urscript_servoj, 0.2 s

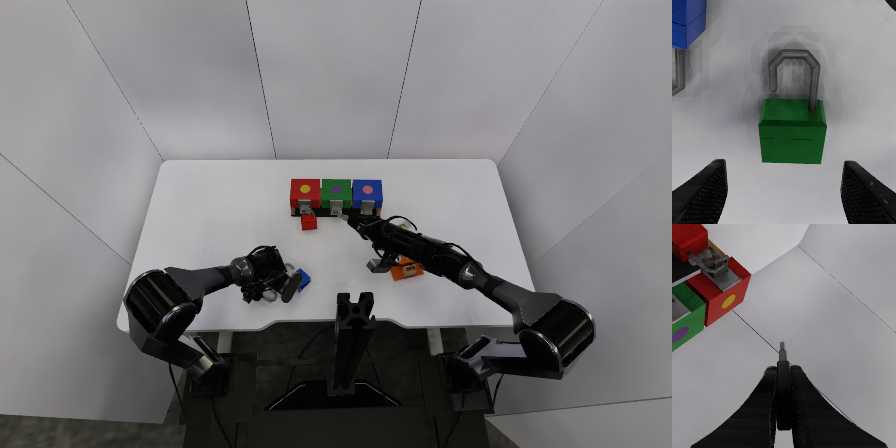R joints 30 78 -39 -53 -21 -86, 300 -35 257, 59 73 -35, -32 61 73, 7. L joints -43 88 -39 28 50 56, 215 212 81, 18 28 -94, -88 47 -3, 65. Camera -140 27 1003, 50 -2 -86, -1 -100 2
servoj([0.5254, 1.3691, -0.6865, -0.9195, -0.3747, -1.5010]) # right
rq_move(238) # right
servoj([-0.7551, 1.5354, -0.6820, 0.4835, 0.8721, 0.9728]) # left
rq_move(91) # left

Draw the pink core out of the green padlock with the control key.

rq_move(255) # right
servoj([-0.7511, 1.5456, -0.6758, 0.4815, 0.8783, 0.9705]) # left
rq_move(88) # left
